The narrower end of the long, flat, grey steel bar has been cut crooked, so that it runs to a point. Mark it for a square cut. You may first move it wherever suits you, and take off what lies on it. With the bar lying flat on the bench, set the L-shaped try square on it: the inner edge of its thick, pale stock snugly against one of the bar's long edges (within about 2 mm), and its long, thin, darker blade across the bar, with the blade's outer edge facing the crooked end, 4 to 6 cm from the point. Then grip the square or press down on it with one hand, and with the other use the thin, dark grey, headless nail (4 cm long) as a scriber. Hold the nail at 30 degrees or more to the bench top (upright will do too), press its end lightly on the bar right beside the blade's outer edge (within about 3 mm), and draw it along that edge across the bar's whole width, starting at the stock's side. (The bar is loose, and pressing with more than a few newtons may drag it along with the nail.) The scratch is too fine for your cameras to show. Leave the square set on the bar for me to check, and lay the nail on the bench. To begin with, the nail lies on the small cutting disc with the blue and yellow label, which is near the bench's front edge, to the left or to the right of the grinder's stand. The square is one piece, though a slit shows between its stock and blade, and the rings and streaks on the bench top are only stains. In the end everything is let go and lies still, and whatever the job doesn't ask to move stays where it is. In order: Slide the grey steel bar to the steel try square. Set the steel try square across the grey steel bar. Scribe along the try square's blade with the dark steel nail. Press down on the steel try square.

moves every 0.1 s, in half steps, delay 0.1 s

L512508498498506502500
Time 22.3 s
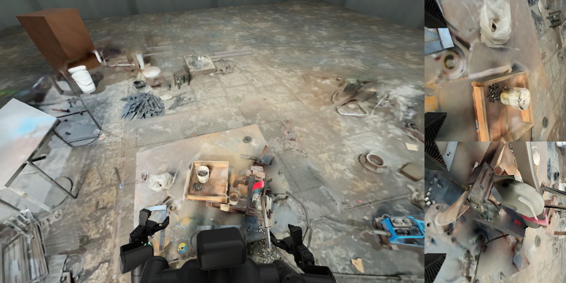C547 R584772339479558579596499527108e578729206 L418774358522559578597498474108e425761238

L524516498497512505500
L544532495493524507491
L556540494490532512491
L540532494491522507492
L542530494493522507491
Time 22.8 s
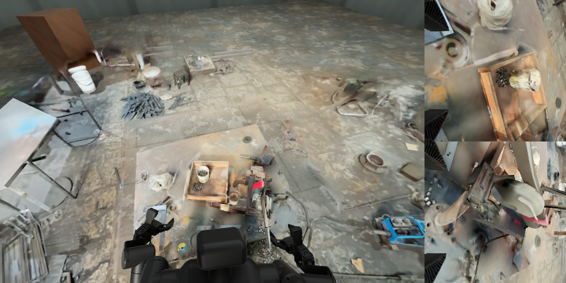C547 R584772339479558579596499527108e578729206 L427779358530564571591502459102e419758237

L554538494491530509494
L544530493493524507495
L542530496493522509492
L552536494492530511493
L542528496493524507495
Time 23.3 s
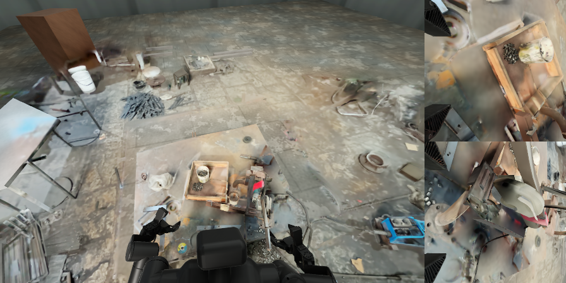C547 R584772339479558579596499527108e578729206 L438787356539571559580505440092e410755240

L542530496493522507492
L554536496492530511493
L542528498493524509495e462486540
L542526498493524509492
L552536496491528509493
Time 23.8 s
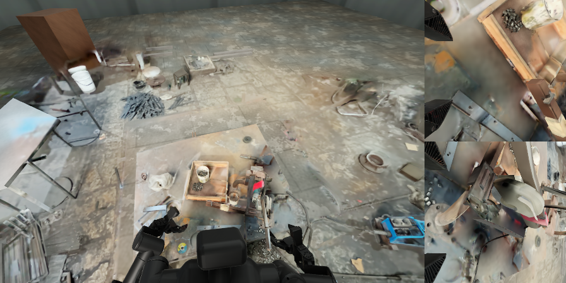C547 R584772339479558579596499527108e578729206 L449795355545577545565506424082e400752250

L540528496493522507495
L540528498495524509492
L550534496494530511493
L540526496493524507495
L540526498493524509492
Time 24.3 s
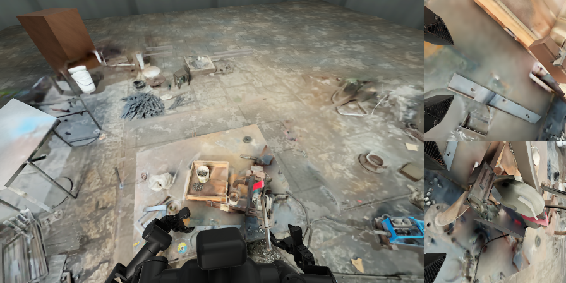C547 R584772339479558579596499527108e578729206 L461803353547583529546505411072e395750263

L550536498492530511493
L542528498495522507495
L539526502495522509492
L552536496494528511493
L544526499495524507495
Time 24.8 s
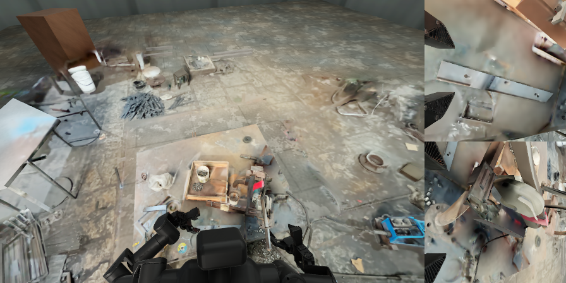C547 R584772339479558579596499527108e578729206 L471811352545588514526502403063e397750277

L538524500497518507493
L537528504497514509494
L544528499497514507495
L533522501499512506500
L524516500499510504500
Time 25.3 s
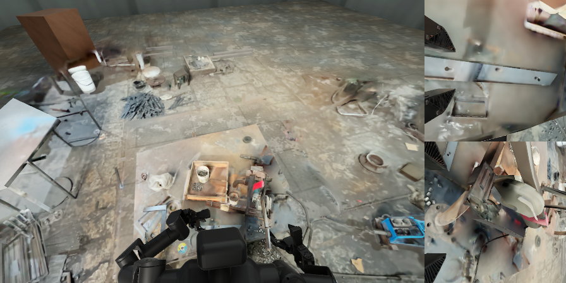C547 R584772339479558579596499527108e578729206 L481817352541591504511500401055e403751288

L520514499501508504500
L514512502500506502500
L514510500
L510508502500502502500
L512506500501504504500
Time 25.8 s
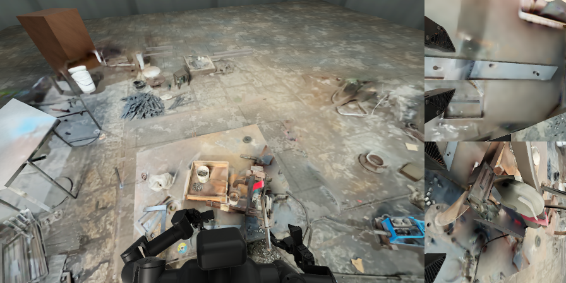C547 R584772339479558579596499527108e578729206 L485821352539592502506500400054e406752291

L510506500
L510508500500504502500
L506506501
L504502501
hold
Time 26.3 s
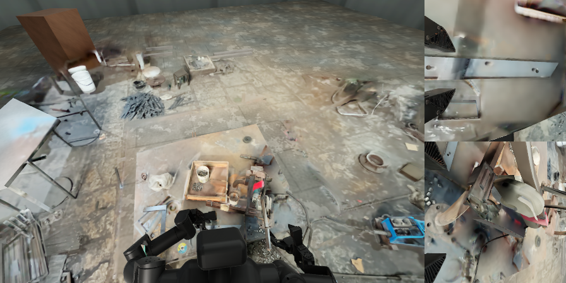C547 R584772339479558579596499527108e578729206 L487822352537593501503500400054e408753293

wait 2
L500504502
L498510502
L498512502
L498514500
L498512500
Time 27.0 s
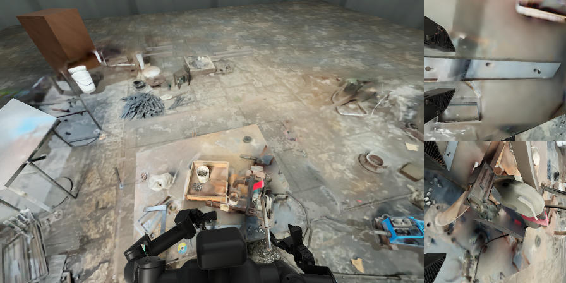C547 R584772339479558579596499527108e578729206 L487824352537593501503500400054e408753293

L498512500498500500495
L500512502500500500495
L500512502
L500512500
L500512498
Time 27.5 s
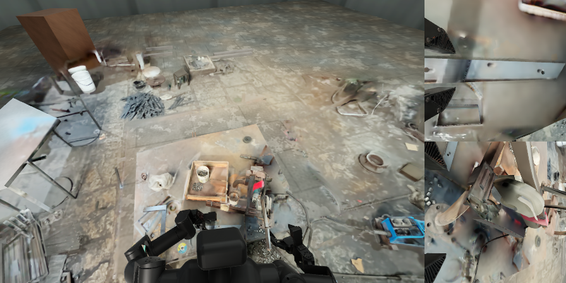C547 R584772339479558579596499527108e578729206 L487827352537593501502500400050e409753292

L500510498
L500510498
L500510500
L500510500
L500500500
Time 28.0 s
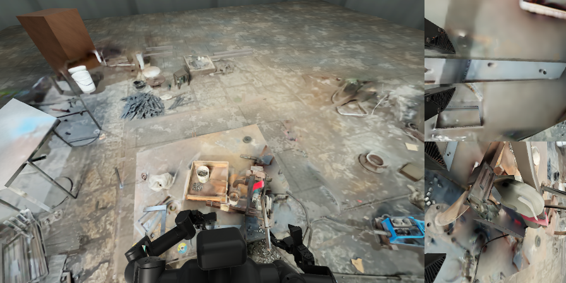C547 R584772339479558579596499527108e578729206 L487828353537593501502501400050e409754292

L500500500
hold
hold
L498500500500500500495
L498498500500500500495
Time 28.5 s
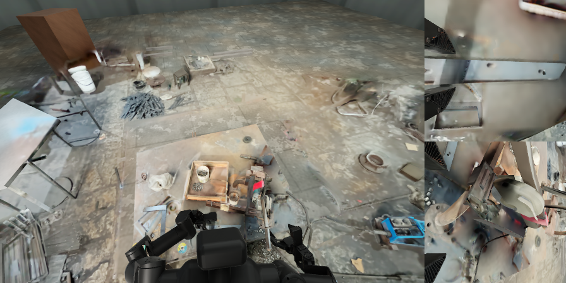C547 R584772339479558579596499527108e578729206 L488828353537593501502500400049e409754292

L498498500500500500460
L498498500502500500460
L496498501502500500462
L498498500502500500464
L498496500500500500464
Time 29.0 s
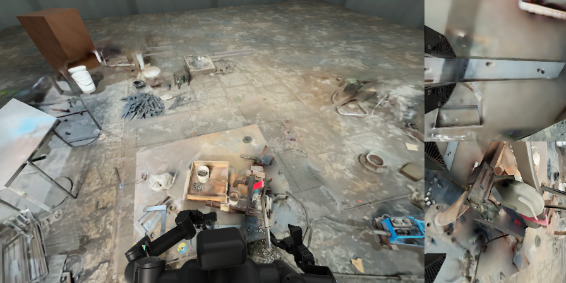C547 R584772339479558579596499527108e578729206 L487828352537593501502500400037e409754292

L500496500500500500464
hold
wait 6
L494498503
L488498504500498500490
L469496507500492500490
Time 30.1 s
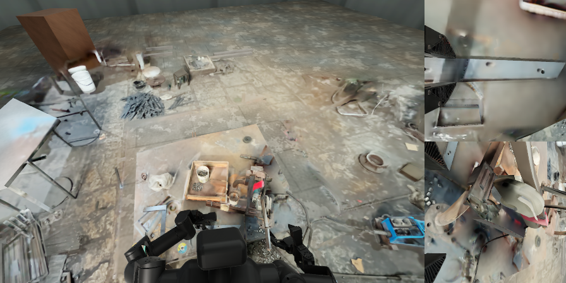C547 R584772339479558579596499527108e578729206 L487827352537593501502501400037e408753292

L453496507500486498490
L432498508498480500490
L427500509498476500490
L445500508500480500490
L444500504500478500490
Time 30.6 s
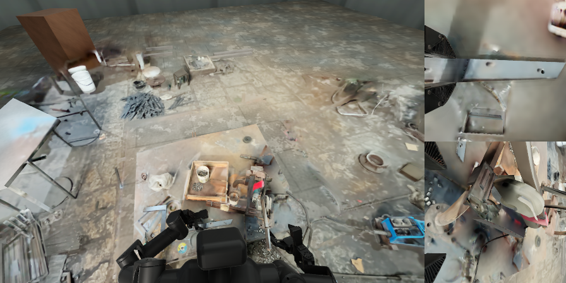C547 R584772339479558579596499527108e578729206 L473827355537593506517500401037e402752286

L438500501500472498490
L446502502500478500490
L451502495500476500490
L446500492500468498490
L431502488498462498490
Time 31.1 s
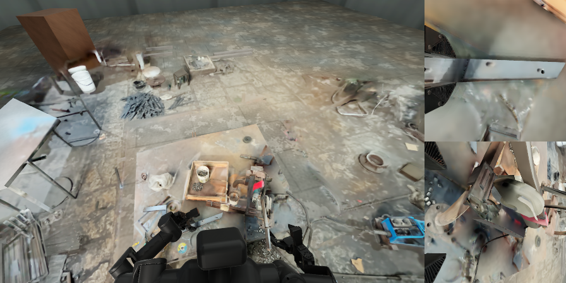C547 R584772339479558579596499527108e578729206 L460826356535593515538501407037e399752278

L433502488498460498490
L439502487500460500490
L447502484500460498490
L456502476500462498490
L459502472500460498490
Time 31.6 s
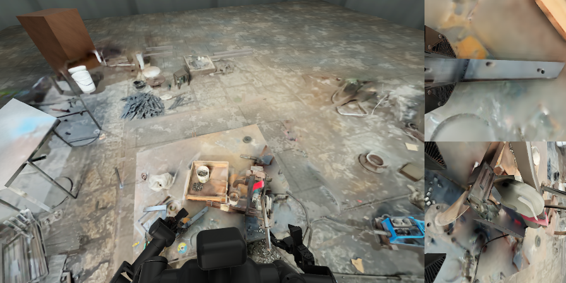C547 R584772339479558579596499527108e578729206 L444827353528593526567501426037e401754265

L471502468500462498490
L475504469500468498490
L484502476500476498490
L485502482500480498490
L490502485502484498490
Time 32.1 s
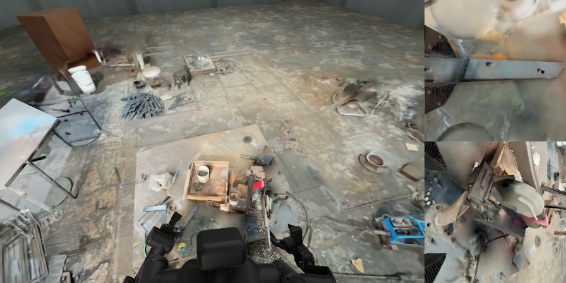C547 R584772339479558579596499527108e578729206 L437827347520592532585500447037e409758253

L488502488502486500490
L490502487500488500490
L492500489500488498490
L493500491500488498490e530510483
L492502489500488500490e532510483
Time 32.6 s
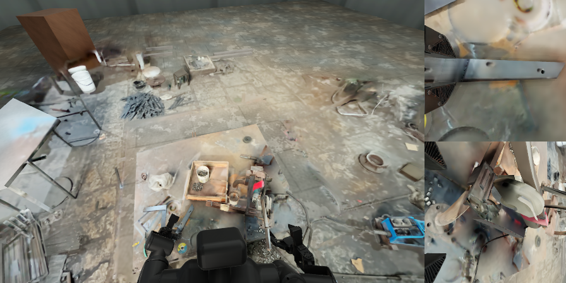C547 R584772339479558579596499527108e578729206 L434827344517592535590500457037e414760248

L498502490500492498490
L499502494
hold
hold
hold
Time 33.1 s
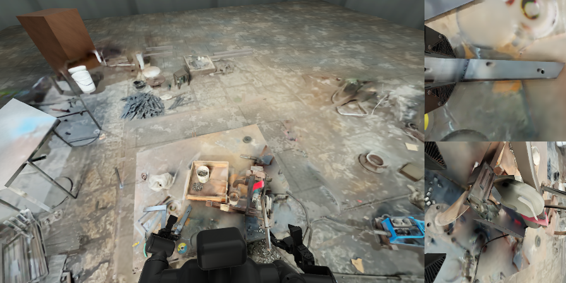C547 R584772339479558579596499527108e578729206 L433827343515592536592500461037e418761246

L502500500500500500514
L502500500500500500512
L500500500500500500510
hold
hold
hold
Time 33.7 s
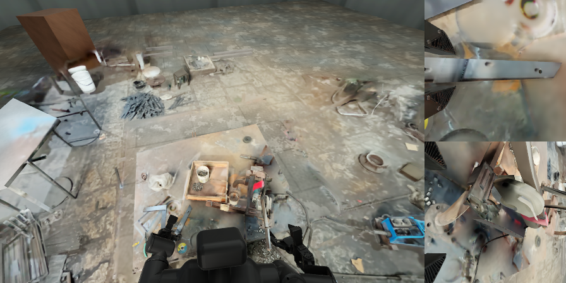C547 R584772339479558579596499527108e578729206 L434827343516592536592500461047e417761246

hold
L500490500
L498480502502504500500
L488466516502514500500
L475462524500520500500
L456468543499526504500
L447480551497532507500
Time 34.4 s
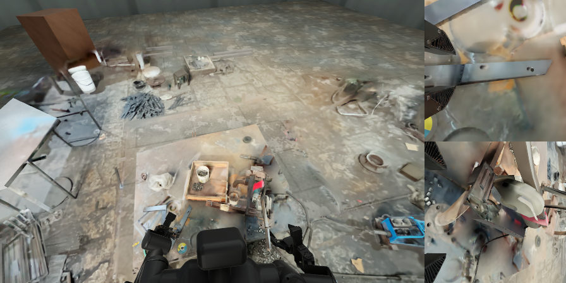C547 R584772339479558579596499527108e578729206 L431821346520592534588499452047e409757250

L459488535497520507500
L460490532497520505505
L461492538494530503505
L457490535497522507500
L459490535497522505500
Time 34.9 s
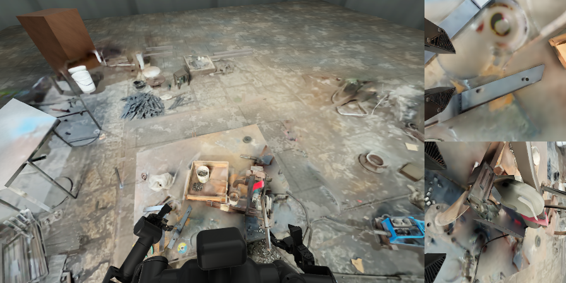C547 R584772339479558579596499527108e578729206 L420818356523594526574500433050e394748263

L459492539494530503500e469466547
L457492535497520505500e479476536
L461496534497520507500
L456500541495530507500
L459498535499520506500
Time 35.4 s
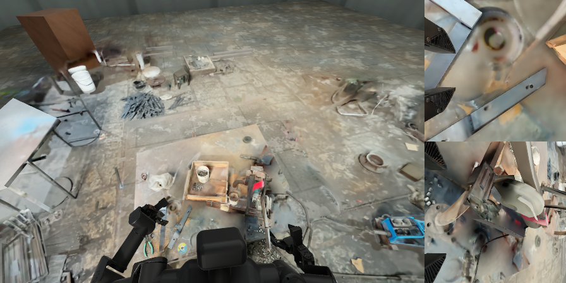C547 R584772339479558579596499527108e578729206 L412817365526595518558500418051e388742273

L459502535499520506500
L455508539495530509500
L458504533497520507500
L461502534499520506500
L461506534497526507500
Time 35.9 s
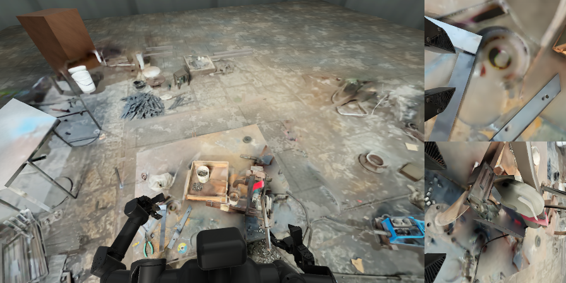C547 R584772339479558579596499527108e578729206 L402818374523597511539501408051e387737283

L465504534497518507500
L472502529499516504500
L475504524499516504500
L475504522497514505500
L483502519496512503500
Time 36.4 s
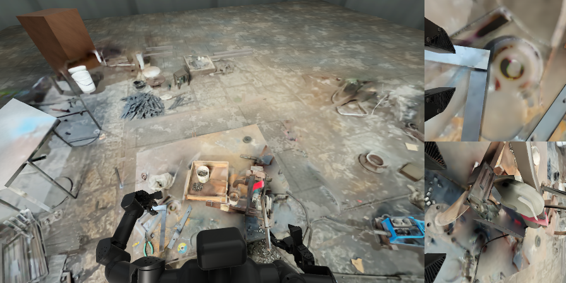C547 R584772339479558579596499527108e578729206 L394819381520598506523501403051e389735293

L486500516498508502500
L489500510
L493502507500506502505
L493502507498508502505
L491502507498506500500
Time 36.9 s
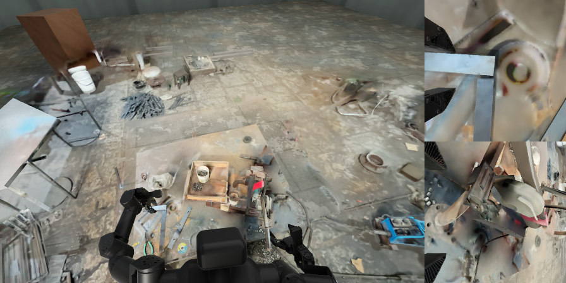C547 R584772339479558579596499527108e578729206 L391819384518598504516501401053e392734299

L491500507498504500500
L491502507498504502500
L497500505
hold
hold
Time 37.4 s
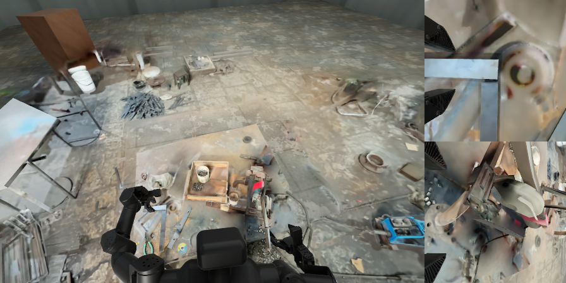C547 R584772339479558579596499527108e578729206 L389820386517598502513500401055e393733303

hold
L500506500
L500510502
L503512504500502500500
L503512506
L503510506
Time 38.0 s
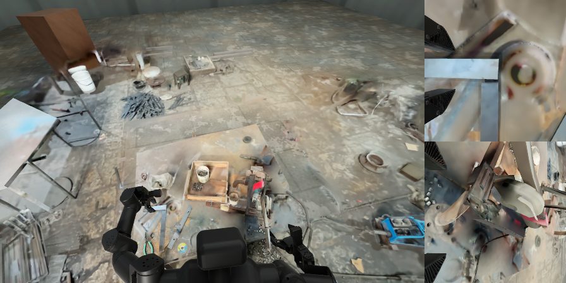C547 R584772339479558579596499527108e578729206 L389821386517598502512500401055e395733304

L503510506
L503512506
L503512504
L502512502
L500512502
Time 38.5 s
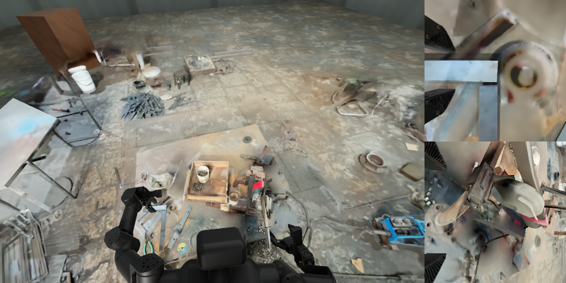C547 R584772339479558579596499527108e578729206 L390824387517598502512500401055e397734306

L500512502
L500512502
L502514500
L502512500
L502510500
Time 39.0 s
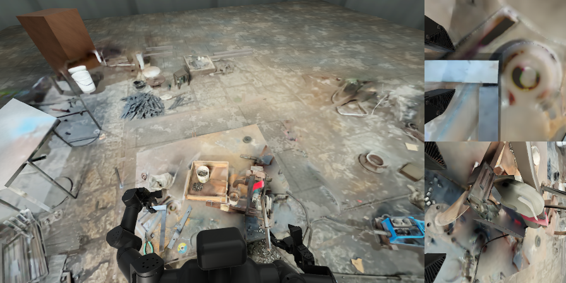C547 R584772339479558579596499527108e578729206 L390827387517598502512500401055e398734308

L500510502
L500510502
L500508502
L500506500
L502506500
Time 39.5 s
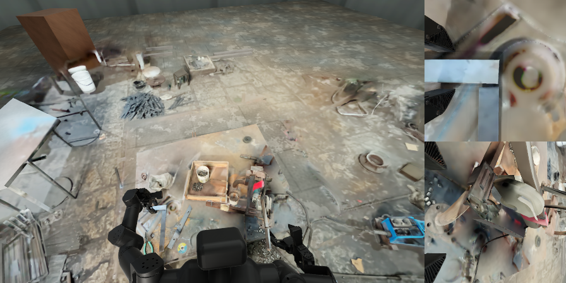C547 R584772339479558579596499527108e578729206 L389829387517598502512500401055e400734309

L502508500
L500500500
hold
hold
hold
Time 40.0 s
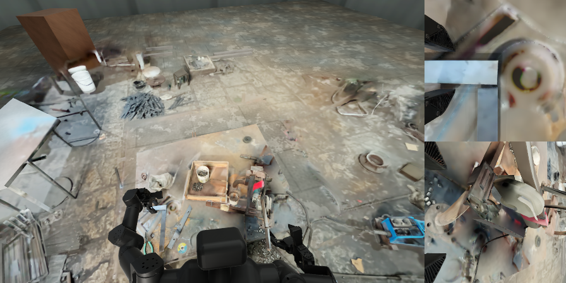C547 R584772339479558579596499527108e578729206 L390829387517598502511500401057e400734309

L498492498500500500493
L498484498500500500493
L500488500500500500487
L500496502500500500490
L500500500500500500493
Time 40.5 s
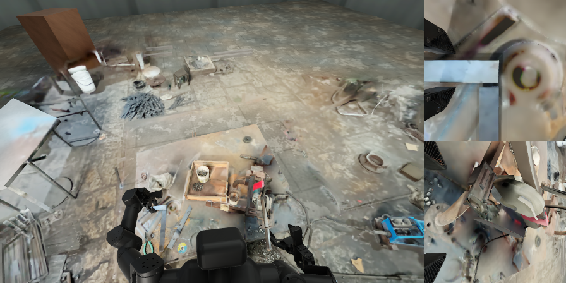C547 R584772339479558579596499527108e578729206 L389827387517599502511500401047e399734308

hold
hold
hold
hold
L500500500500500500460
L500500500500500500460
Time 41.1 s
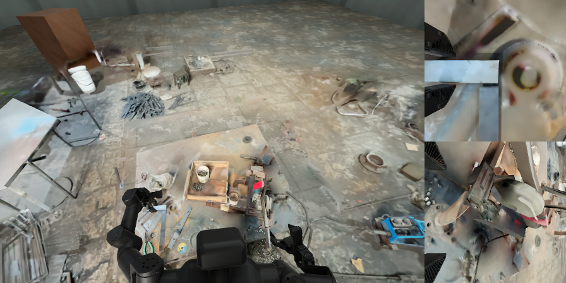C547 R584772339479558579596499527108e578729206 L389827387517599502511500401038e399734308

L500500502500500500467
L500500502500500500468
L500500502500500500468
hold
hold
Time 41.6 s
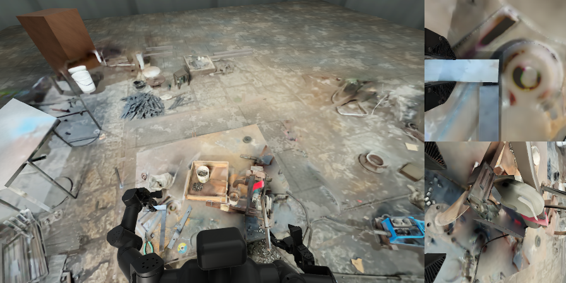C547 R584772339479558579596499527108e578729206 L389827387517599502511500401032e398734308

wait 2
L502488500
L502478500
L510466497502492498490
L517460493502484500490
L538470484500474500490
L556482479500466498490
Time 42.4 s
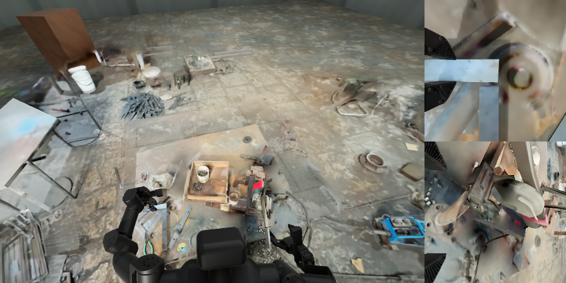C547 R584772339479558579596499527108e578729206 L392822386516599503520500402032e395735302

L565488474502464498490
L563488472502464500490
L561486475502462500490
L563488476502462498490
L565490478502464498490
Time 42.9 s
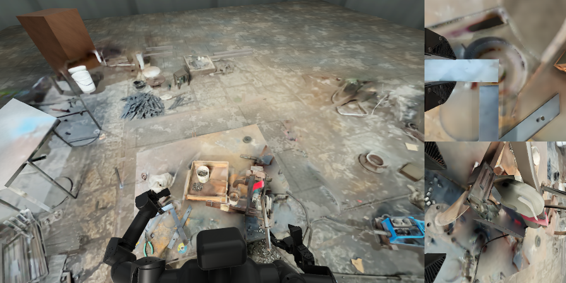C547 R584772339479558579596499527108e578729206 L406819379514599508552500415032e394742292

L561492479502462498490
L563494478502462498490
L561498479502462498490
L560500481500464498490
L554500482500468498490
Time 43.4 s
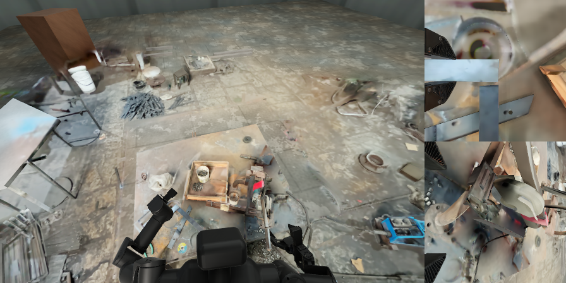C547 R584772339479558579596499527108e578729206 L420819373511599513579500438032e403750291

L541498490502478500490e572548493
L536510486499482496490
L526514486500484498490
L521510489500484498490
L519510489499488496490
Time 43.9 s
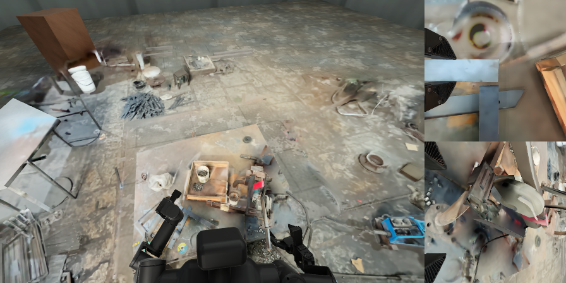C547 R584772339479558579596499527108e578729206 L429820370507599516588501453032e418759290

L515508494500490498490
L508502497500494500490
L510504497500494498490
L506504497500494498490
L510506497500494498490
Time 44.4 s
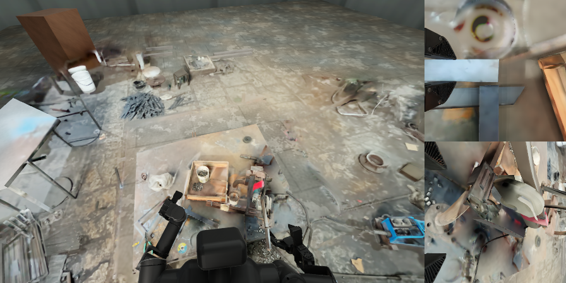C547 R584772339479558579596499527108e578729206 L431821369507599516591500459032e425762289

L510506497500494500490
L506504497
hold
hold
hold
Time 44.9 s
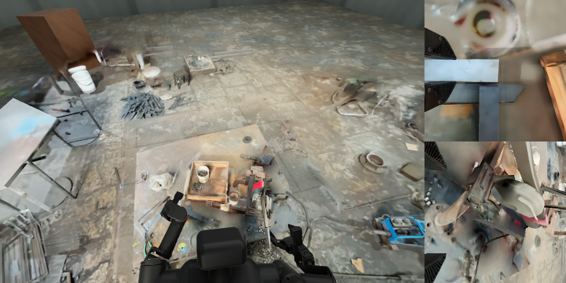C547 R584772339479558579596499527108e578729206 L433823368506599516592500462032e429763288

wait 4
L502504502
L502510502
L502516500
L502522500
L500520500e527508490
L502516498e525508490
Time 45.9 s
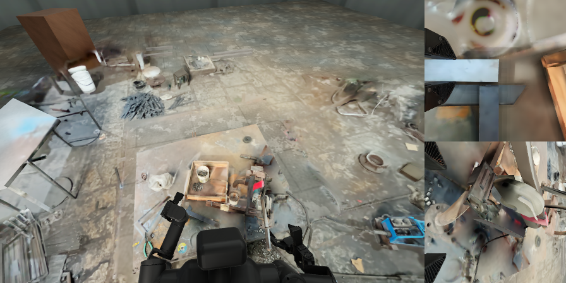C547 R584772339479558579596499527108e578729206 L433826369506599516592500462032e431764287

L500510498
L500506498
L502504500
L506502497
L509502495
